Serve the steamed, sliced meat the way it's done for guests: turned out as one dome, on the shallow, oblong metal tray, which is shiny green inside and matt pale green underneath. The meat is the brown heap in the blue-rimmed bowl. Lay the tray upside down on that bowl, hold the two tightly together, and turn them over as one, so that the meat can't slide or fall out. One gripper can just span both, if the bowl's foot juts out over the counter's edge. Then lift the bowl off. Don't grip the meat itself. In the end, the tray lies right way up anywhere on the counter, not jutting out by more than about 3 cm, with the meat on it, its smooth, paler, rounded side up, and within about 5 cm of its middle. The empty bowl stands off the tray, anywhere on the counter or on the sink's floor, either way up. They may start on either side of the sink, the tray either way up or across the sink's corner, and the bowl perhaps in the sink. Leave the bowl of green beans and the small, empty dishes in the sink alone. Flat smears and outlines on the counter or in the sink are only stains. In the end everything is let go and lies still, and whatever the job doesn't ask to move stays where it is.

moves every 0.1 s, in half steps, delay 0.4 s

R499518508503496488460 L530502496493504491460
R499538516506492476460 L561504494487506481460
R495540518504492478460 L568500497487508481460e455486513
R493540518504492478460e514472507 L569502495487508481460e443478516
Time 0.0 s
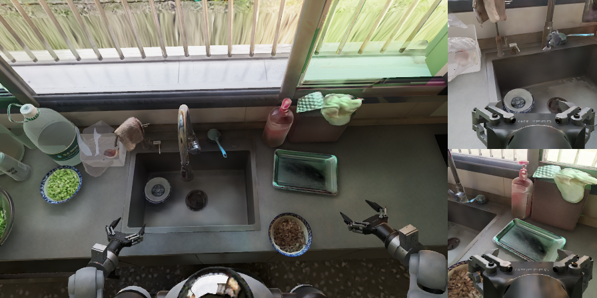C565 R606754314468558575591498541102e607718172 L405789309519557580597501476102e407744160

R495544520504490476460e515470509 L573506491483508481463
R493546512502490478471 L569504493485508483475
R495542516504492478486 L567504491485508485490
R495544518504492476500 L573508489483508483500e407446543
R491542515502490478500 L569508489483508483500
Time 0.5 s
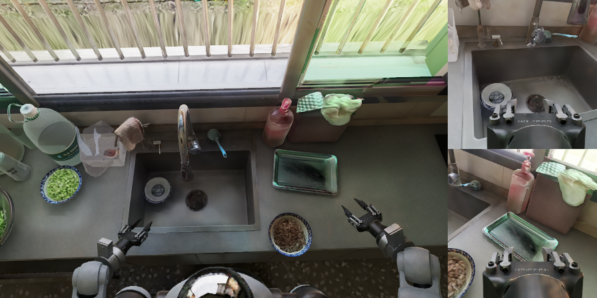C565 R607763319476561576585476546034e609716173 L421791308533562571594481473034e396740164

R491542515502490478500 L569506489483508485500
R495544518502490476500 L571504491481508485500e425472571
R493542516500490478500 L571504491483508487500e430476573
R493542516500490478500 L569506493481506489500
R493542518500490478500 L573504491479506488500
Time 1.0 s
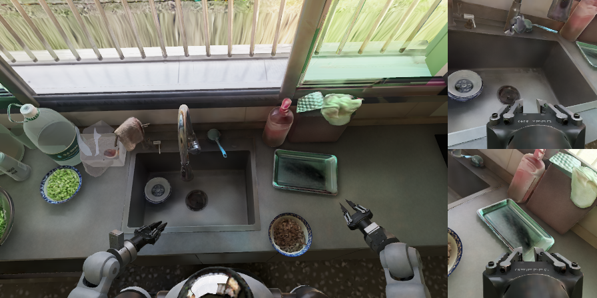C565 R607774323484562576575457551020e613713177 L438792306547565560588463472025e378733175

R493544518500490478500 L571502491481508489500e440482600
R495544518500490478500 L571504491481508491500e435462619
R497546516498490478500 L569510491479506492500
R497546514496490478500 L567508491479506492500
R497546516496490476500 L567508493478506494500e476492627
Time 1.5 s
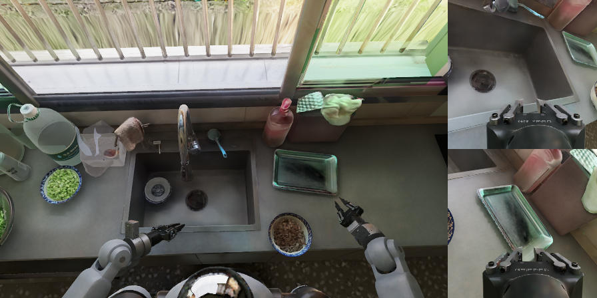C565 R606784328491564576559442556020e619711185 L457792304558568545581447475025e363730197

R497546516498488476500 L569508495478504496500e507554595
R495546516498488478500 L567510493476504498500
R499546514496490478500 L575502494478506496500
R499546516494490477500 L574502498478504496500e546586580
R499546516494488477500 L574504498478504498500e545564590
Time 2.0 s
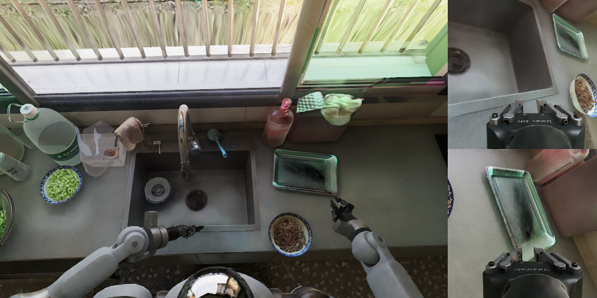C565 R605795333499566575538431562020e626708198 L476795301564572526577437485025e357733227

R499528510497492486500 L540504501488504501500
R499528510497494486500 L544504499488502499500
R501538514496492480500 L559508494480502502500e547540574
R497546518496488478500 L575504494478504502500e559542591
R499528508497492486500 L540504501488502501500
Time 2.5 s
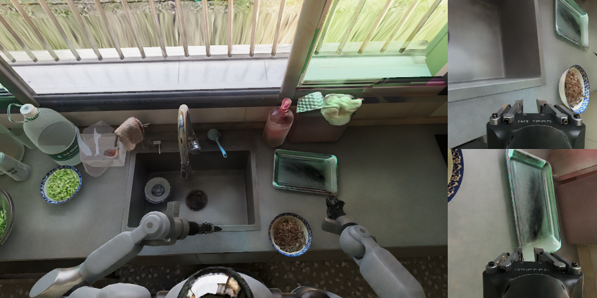C565 R605804337504569573521428567020e631705211 L491795300566574512575434493025e366751243

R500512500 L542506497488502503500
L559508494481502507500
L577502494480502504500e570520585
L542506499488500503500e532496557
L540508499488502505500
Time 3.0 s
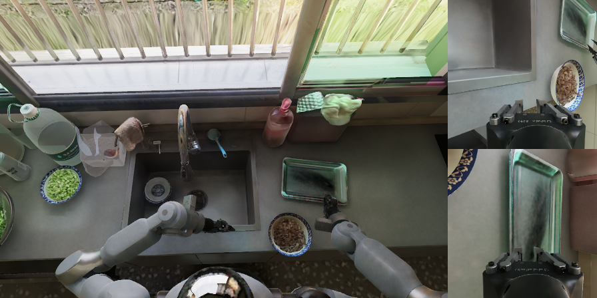C565 R605810340509569572508428569020e633704222 L504797299564577500577436502025e377759258

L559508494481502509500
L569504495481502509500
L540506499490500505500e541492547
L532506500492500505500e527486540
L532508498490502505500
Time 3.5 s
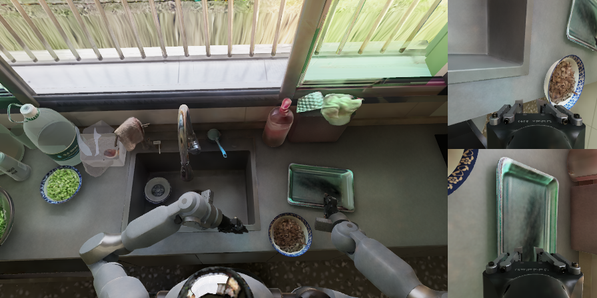C565 R605811340509569571508428569020e634704223 L519797297560579487580440510025e391762273

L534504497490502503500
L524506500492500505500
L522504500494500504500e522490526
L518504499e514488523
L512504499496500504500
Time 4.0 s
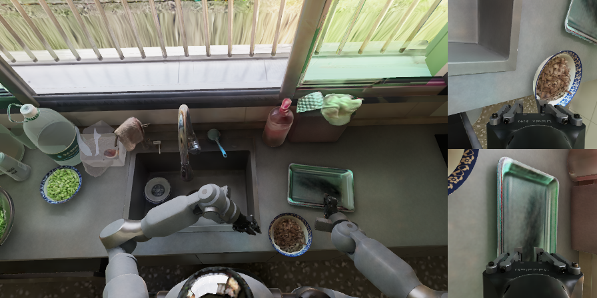C565 R605811340509569571508428569020e634704223 L529798296557579478582445514025e403763283

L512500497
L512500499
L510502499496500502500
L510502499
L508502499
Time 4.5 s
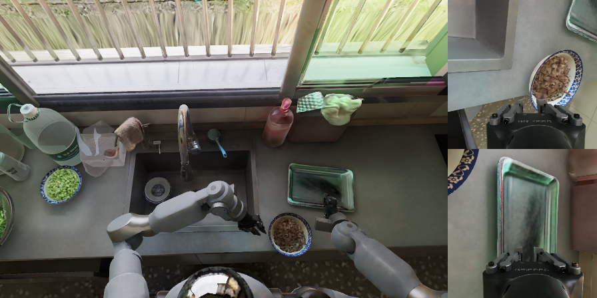C565 R605811340509569571508428569020e634704223 L534798296555580475584448516025e408762287

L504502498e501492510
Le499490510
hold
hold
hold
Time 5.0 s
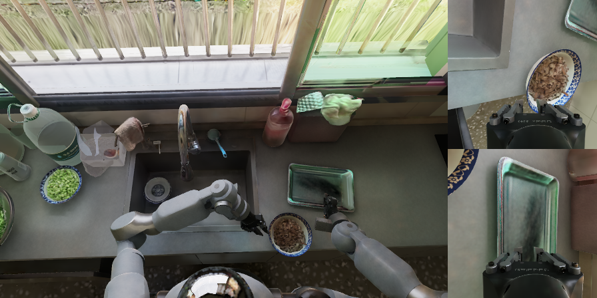C565 R605811340509569571508428569020e633704222 L536798296555580474584448517025e410761289

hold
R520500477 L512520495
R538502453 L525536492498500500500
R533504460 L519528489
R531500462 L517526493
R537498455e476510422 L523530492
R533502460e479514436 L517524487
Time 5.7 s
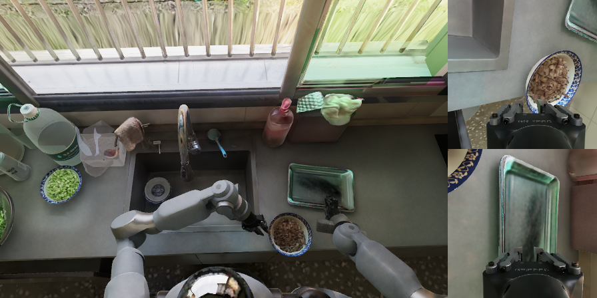C565 R609811335509569572507428569020e632704217 L538802295554580474584448518025e411761289

R531500466 L517522489
R531496464502502502500 L519524493
R535502461 L517522487
R519512493 L508510495
R507518519e507518519 L504502498
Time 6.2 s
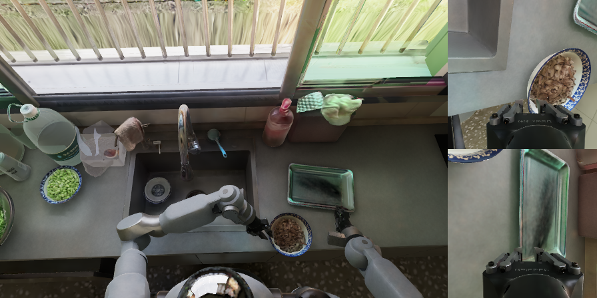C565 R616811326508569572507428569020e628706203 L542808294555580474584449518025e414764288

R502518524e510520525
R503510514
R503506514
R503508514
R501508514
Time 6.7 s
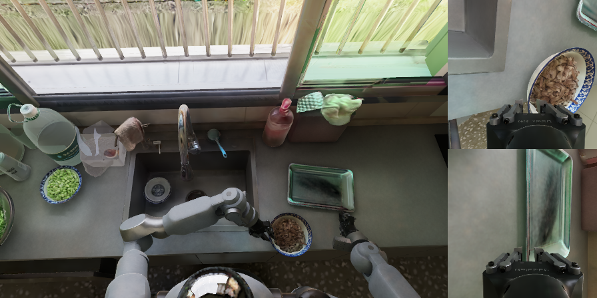C565 R620815324509570571509428569020e627707200 L544811293554580473584449518025e416765287

R501506512
R501504512
R501504510
R501504510
R501504510
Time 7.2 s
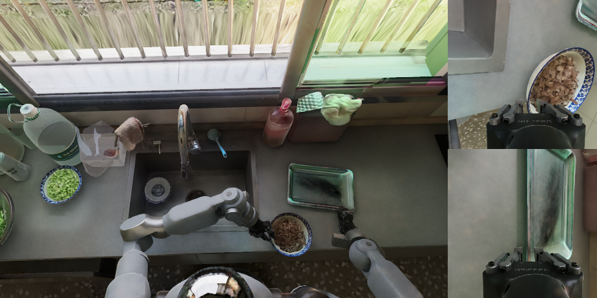C565 R620817326509570571509428569020e629708204 L544811293554580473584449518025e416765287

R501502508
hold
hold
hold
hold
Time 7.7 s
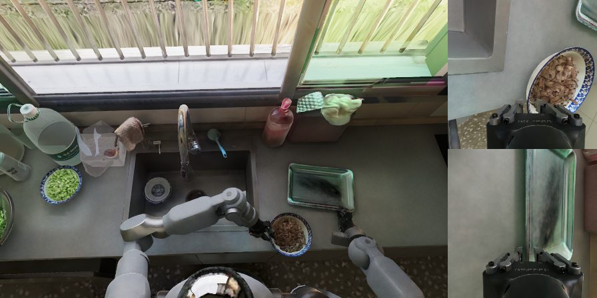C565 R621818328509569571509428569020e630708207 L544811292554580473584449518025e416765287

R500500498500500500480 L500500500500502502475
R500500498500500500480 L500500500500502502475
R500500500500500500489 L500498500500500500485
R500498502500500500494 L500496500
R500500500500500500494 L500496500
R500500500500500500494 L502496500
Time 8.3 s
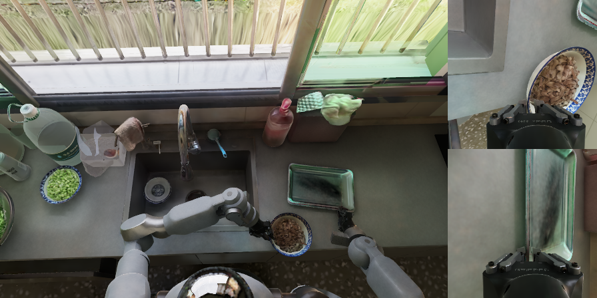C565 R621818328509569571509428569007e630708207 L544811292553580473585450517004e416765287

R512494473 L498472496
R524490446500504500494 L495448490
R524492450500506500494 L499446490
R522494453500506500494 L488468469
R524494446500506500494 L472486448
